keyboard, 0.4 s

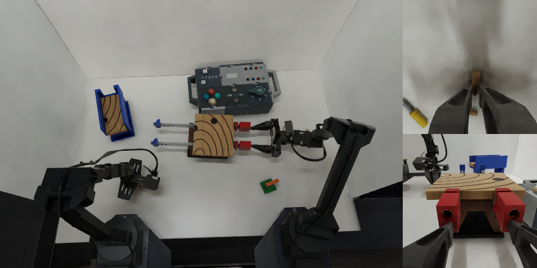R 198 922 379, -100 1 4, 4 -1 100, 66. L -265 998 211, 0 100 0, -24 0 -97, 6. Camera 1017, -1 92 39, 100 1 0

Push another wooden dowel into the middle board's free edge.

L> d12 r83 w15 q2 x6
